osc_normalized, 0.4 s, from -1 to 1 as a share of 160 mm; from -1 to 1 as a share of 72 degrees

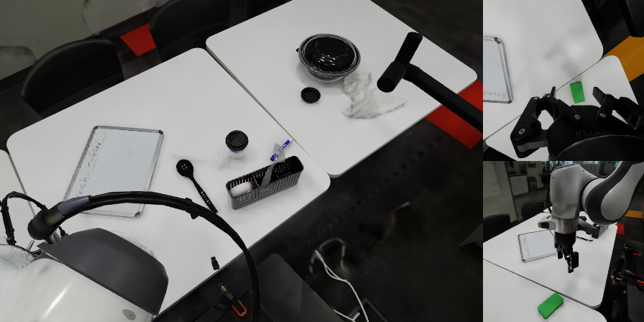R 468 225 153, -1 0 -100, -76 65 1, 87. Camera 74 -67 998, 39 -32 -86, -64 -77 0

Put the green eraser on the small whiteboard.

[0.035, 0.385, -0.247, -0.005, -0.001, 0.130, -0.99]
